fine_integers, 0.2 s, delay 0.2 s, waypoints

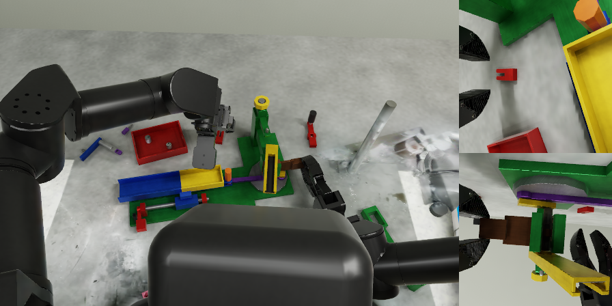R 504 -157 71, 96 30 -2, 0 8 100, 26. L 619 73 70, 50 -5 -87, 10 100 0, 39. Camera -20 18 833, 59 2 -81, 4 -100 0
50416,-15653,7114,9989,14718,13577,2618,61882,7281,6965,1256,26135,-367,3863

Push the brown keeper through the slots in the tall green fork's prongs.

49925,-13984,7021,9923,14837,13939,1356,61871,7212,7028,1256,26138,-369,3740
